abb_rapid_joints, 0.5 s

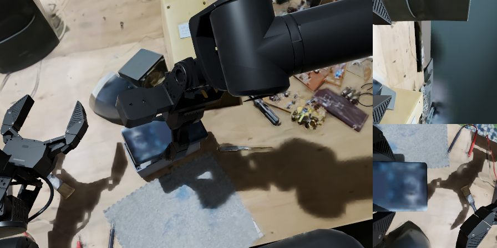R joints -96 -36 101 -118 -64 54 26, 371 15 153, -3 36 -93, 99 15 3, 83. L joints 13 20 6 -119 23 20 -22, 512 190 184, 88 -46 -14, -45 -89 9, 108. Camera 146 20 813, 33 -10 -94, -29 -96 0
T_ROB_R: MoveAbsJ [-96.1,-36.2,100.7,-118.3,-63.9,54.4,26.3], vmax, fine, tool0;
T_ROB_R: g_MoveTo 82.6;
T_ROB_L: MoveAbsJ [12.9,20.3,6.1,-118.8,23.2,19.7,-22.0], vmax, fine, tool0;
T_ROB_L: g_MoveTo 107.8;

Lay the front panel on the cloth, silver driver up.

T_ROB_R: MoveAbsJ [-92.9,-51.3,99.7,-124.9,-60.8,41.0,27.8], vmax, fine, tool0;
T_ROB_R: g_MoveTo 41.1;
T_ROB_L: MoveAbsJ [17.8,22.7,6.4,-117.2,28.2,9.8,-32.7], vmax, fine, tool0;
